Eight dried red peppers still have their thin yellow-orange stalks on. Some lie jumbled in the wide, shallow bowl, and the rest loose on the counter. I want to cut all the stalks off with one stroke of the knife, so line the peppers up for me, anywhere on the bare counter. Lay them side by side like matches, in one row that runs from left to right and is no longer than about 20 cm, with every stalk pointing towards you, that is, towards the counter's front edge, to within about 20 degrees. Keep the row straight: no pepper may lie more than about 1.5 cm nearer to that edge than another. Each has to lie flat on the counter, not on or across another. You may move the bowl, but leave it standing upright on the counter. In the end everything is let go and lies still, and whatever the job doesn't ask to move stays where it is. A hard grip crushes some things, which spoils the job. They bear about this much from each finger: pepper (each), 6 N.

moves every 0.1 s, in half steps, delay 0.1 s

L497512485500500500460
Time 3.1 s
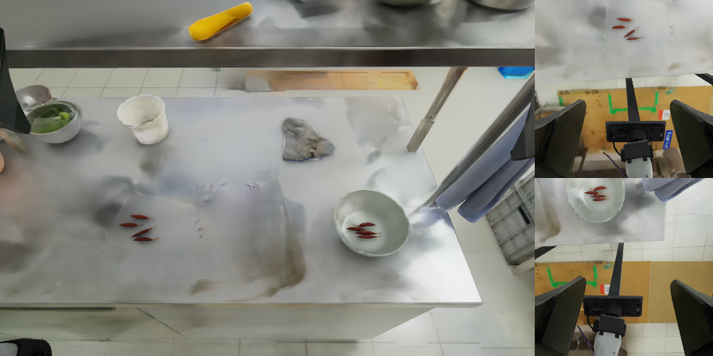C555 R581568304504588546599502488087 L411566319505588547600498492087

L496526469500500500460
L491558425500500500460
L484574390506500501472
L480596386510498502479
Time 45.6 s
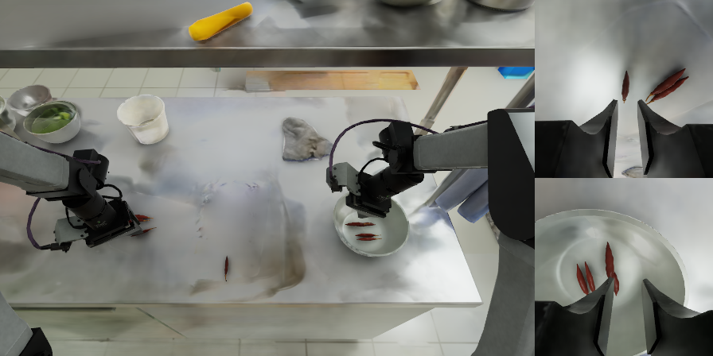C555 R555663338458590512517495598028 L416668331500600504455496589020

R486512479493496507500
R491506486495498505500
R494502491
R498502491
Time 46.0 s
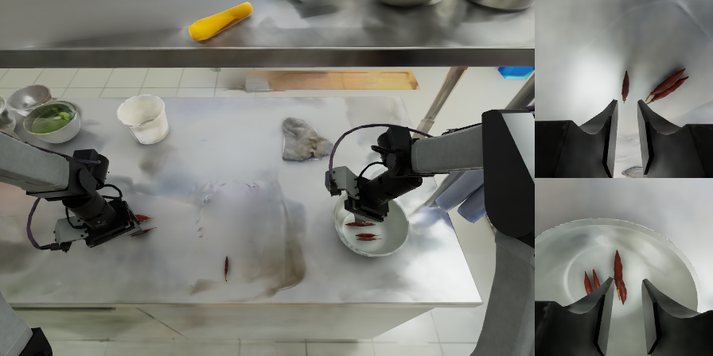C555 R553664336454588510515497599028 L416668331500600504455496589020

R500502492
R501502494
R501500496
hold
hold
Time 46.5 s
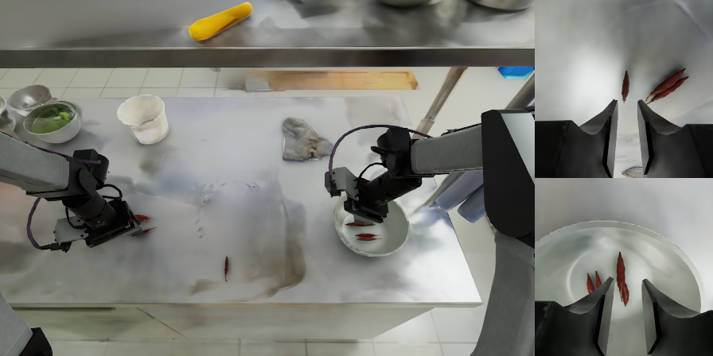C555 R552665335454588509515498599028 L416668331500600504455496589020

hold
hold
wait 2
R500500498500500498492 L502508502500506500509
R497502495500498498492 L501512506498512500509
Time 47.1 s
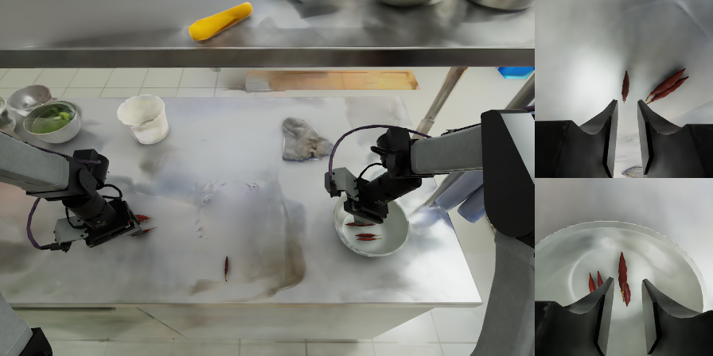C555 R552665335454588508515499599027 L416668331500600504455496589022

R495506493498496498495 L501518506498512500506
R495508495 L502526498494512499500
R498512498498496498500 L502536482490508500500
R502514498 L502542478486504499500
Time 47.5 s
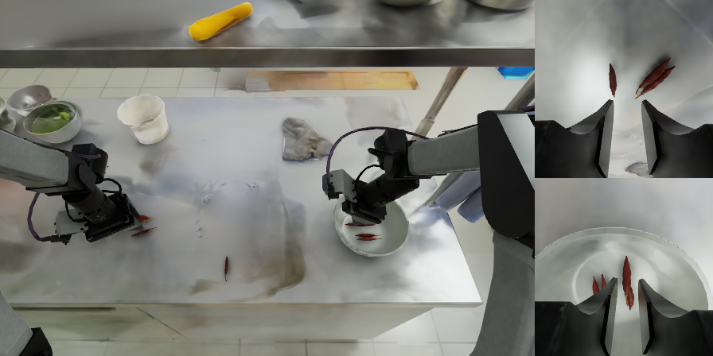C555 R551665334454588506514500599021 L416667334499600507459494591029

R504514501 L502540478488502500500
R504510503 L502536480488500500500
R505504505 L502534478488500500500
R505502507 L502534478490500498500
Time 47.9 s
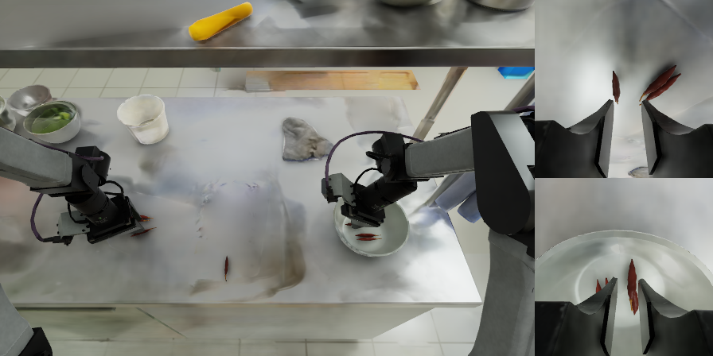C555 R551667332454589504513502599021 L416669334499600505460496592029

R505502507 L502532478490500498500
R505502507 L502530478490500498500
R505502507 L502528478490500500500
R505502507 L502528480490500500500
R505502507 L502528480490500500500
R505500507 L502528480490500498500
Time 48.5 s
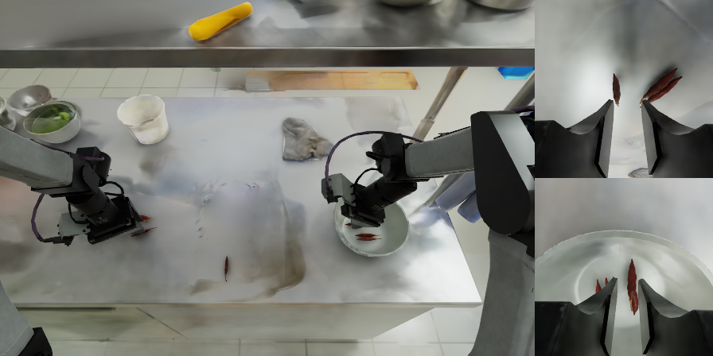C555 R551667332454589504512502599021 L416670333500600504460496592029

R505500507 L504522482492500498500
R505500507 L502512490
R503500505 L501504496
R503500505 L500502498
